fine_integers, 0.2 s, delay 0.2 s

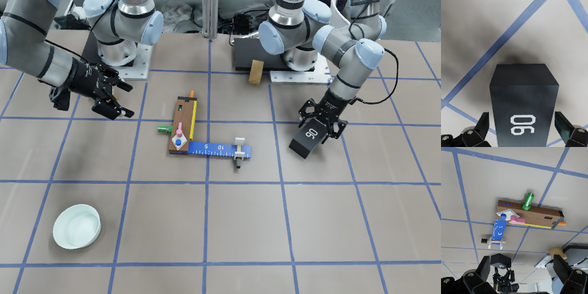R 409 -209 217, -13 66 -74, -98 -19 0, 87. L 395 345 47, 25 -24 -94, 69 72 0, 88. Camera 891 -2 803, -51 5 -86, 1 100 5
40904,-20936,21730,-19835,16386,7661,8697,39537,34515,4727,10490,26053,-1898,8760

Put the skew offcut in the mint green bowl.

40885,-20933,21723,-19834,16386,7659,8717,39590,34532,10140,10518,26033,-1871,8760
